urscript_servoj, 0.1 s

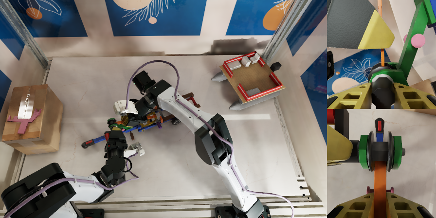R joints 39 141 126 -54 -47 -62, 342 134 105, -27 72 -64, 93 36 0, 10. L joints -52 91 13 67 -59 104, 294 165 126, 99 14 -10, -14 37 -92, 20. Camera -37 -10 905, 48 -1 -88, -2 -100 0
servoj([0.6820, 2.4565, 2.1997, -0.9493, -0.8132, -1.0897]) # right
rq_move(227) # right
servoj([-0.8992, 1.5929, 0.2332, 1.1685, -1.0234, 1.8120]) # left
rq_move(201) # left

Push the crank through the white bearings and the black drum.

servoj([0.6826, 2.4569, 2.1968, -0.9521, -0.8151, -1.0936]) # right
rq_move(255) # right
servoj([-0.8671, 1.6075, 0.2265, 1.2166, -0.9820, 1.8304]) # left
rq_move(255) # left
